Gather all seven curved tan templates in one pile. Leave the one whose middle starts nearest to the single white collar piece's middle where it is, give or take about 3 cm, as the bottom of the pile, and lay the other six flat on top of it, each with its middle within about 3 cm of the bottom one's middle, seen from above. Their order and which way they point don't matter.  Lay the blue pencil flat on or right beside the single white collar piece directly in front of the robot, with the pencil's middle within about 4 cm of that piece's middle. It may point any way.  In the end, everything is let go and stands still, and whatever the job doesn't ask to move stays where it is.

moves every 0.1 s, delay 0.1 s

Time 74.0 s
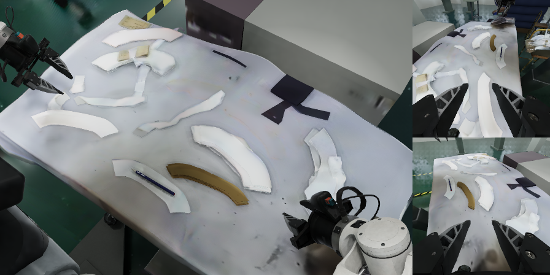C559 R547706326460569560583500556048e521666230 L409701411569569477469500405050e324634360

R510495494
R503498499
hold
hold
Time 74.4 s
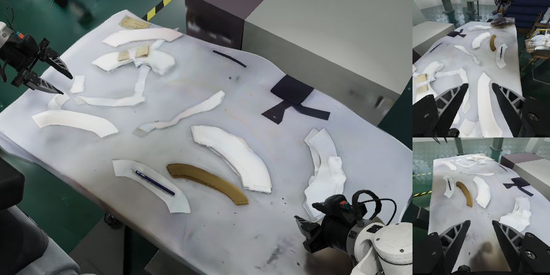C559 R551704324460570560583499556048e522661229 L409701411569569477469500405050e324634360

hold
hold
hold
hold
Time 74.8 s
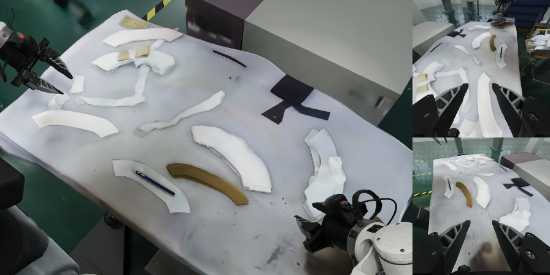C559 R551703324460570560583499556048e522661229 L409701411569569477469500405050e324634360

hold
hold
hold
hold
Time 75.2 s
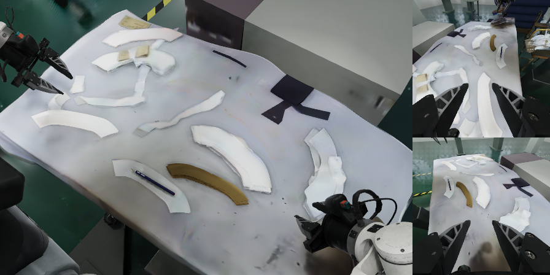C559 R551703324460569560583499556048e522661229 L409701411569569477469500405050e324634360

hold
hold
hold
hold
